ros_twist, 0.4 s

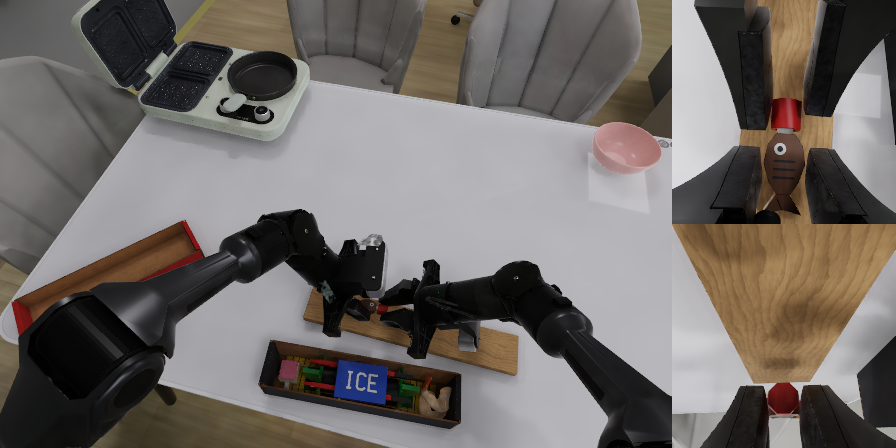R 374 -27 56, 0 71 -70, -100 2 2, 15. L 374 14 61, 0 -53 -85, -100 1 0, 20. Camera 105 -3 695, 54 12 -83, 22 -97 0

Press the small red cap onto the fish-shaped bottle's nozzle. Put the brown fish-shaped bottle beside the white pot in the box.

right_twist: {linear: {x: 0.000, y: 0.000, z: 0.000}, angular: {x: 0.00, y: 0.00, z: 0.00}}
right_gripper: {position: 0.009}
left_twist: {linear: {x: 0.001, y: 0.000, z: 0.001}, angular: {x: 0.00, y: 0.00, z: 0.00}}
left_gripper: {position: 0.015}
